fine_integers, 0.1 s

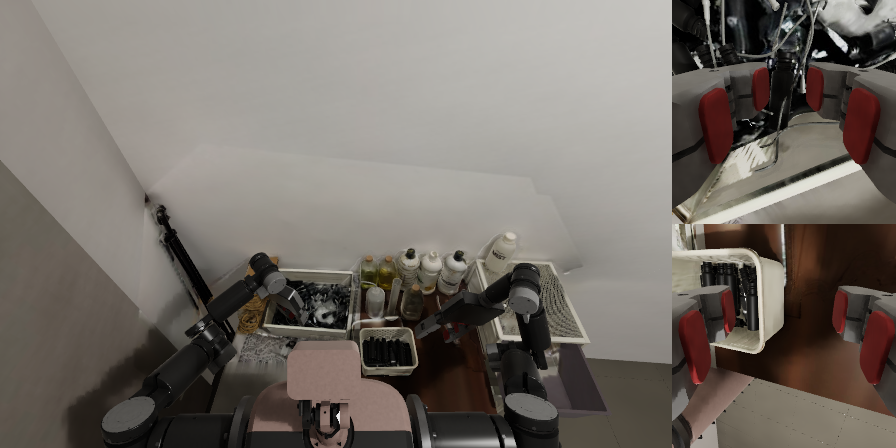R 355 -334 154, 4 37 -93, 0 -93 -37, 95. L 480 150 36, 6 -16 -99, -56 -82 10, 40. Camera -126 -27 1223, 69 2 -73, 0 -100 -2
35524,-33387,15366,-27628,168,-567,9492,48014,15016,3563,28690,-8757,1542,3961

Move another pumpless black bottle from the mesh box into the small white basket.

35330,-33514,15210,-27680,116,-484,9474,47996,14944,2953,28935,-9239,1047,3712
